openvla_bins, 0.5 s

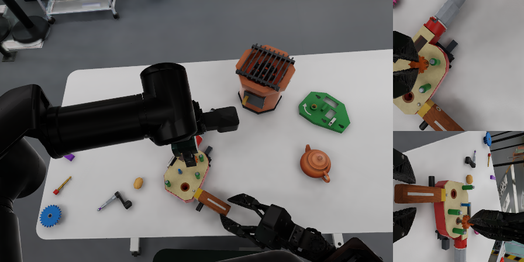R 80 204 776, -69 -17 70, 52 -79 32, 39. L -16 73 809, 10 42 90, 16 89 -43, 11. Camera 854, -9 -42 -90

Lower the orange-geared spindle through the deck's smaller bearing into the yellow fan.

128 128 128 128 128 128 105 129 133 138 128 128 128 0
